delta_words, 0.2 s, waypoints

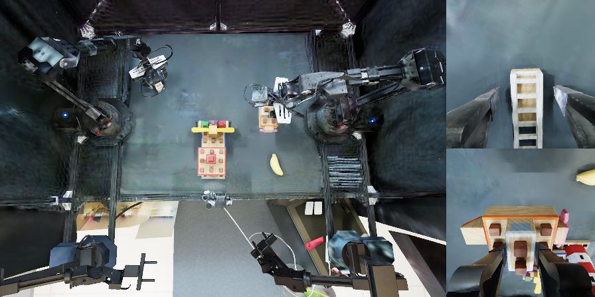R 170 846 296, -27 96 0, -1 0 -100, 31. L -272 1006 472, 17 94 -31, -88 0 -48, 54. Camera 1035, 1 98 19, 100 -1 0

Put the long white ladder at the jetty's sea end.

R left 8 up 8 near 1 tipnear 1 tipleft 2 close 12 L left 3 down 7 near 11 tipnear 2 cw 1 tipleft 1 close 3
